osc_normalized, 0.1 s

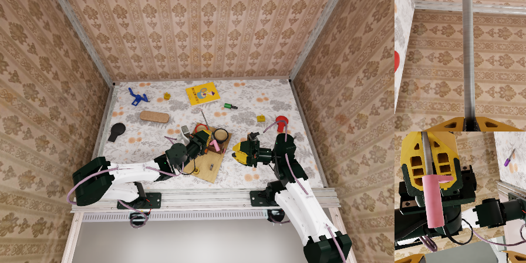R 140 -121 234, 20 97 -13, -16 -10 -98, 42. L 221 -19 243, 72 -69 -3, 7 3 100, 5. Camera -169 16 958, 49 2 -87, -1 -100 -3

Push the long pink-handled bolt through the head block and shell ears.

[0.002, 0.018, 0.011, 0.002, -0.007, 0.000, 0.10, 0.000, 0.004, 0.001, 0.000, 0.000, 0.000, 1.00]
